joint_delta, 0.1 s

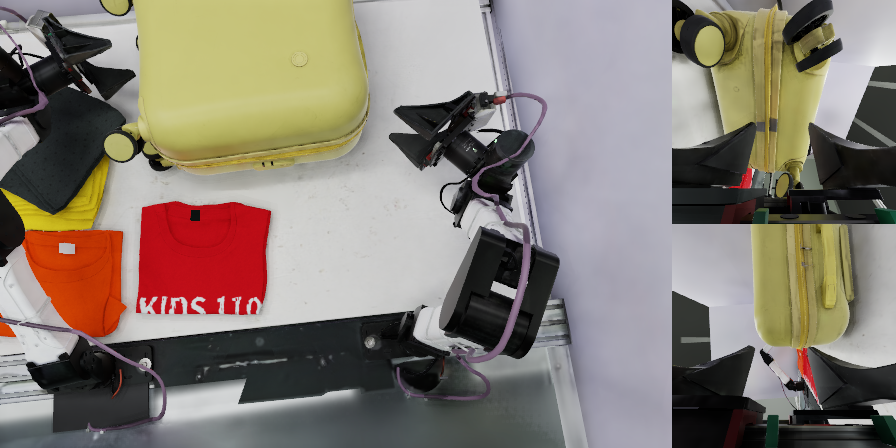R joints -27 97 37 49 -66 82, 374 -303 175, 76 64 -6, -6 -2 -100, 85. L joints 7 141 99 32 68 -86, 569 207 148, 49 -87 -6, 10 -2 99, 84. Camera 66 -159 885, 20 -2 -98, -10 -100 0

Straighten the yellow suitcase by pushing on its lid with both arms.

R477498503494496491500 L521455480514502491501
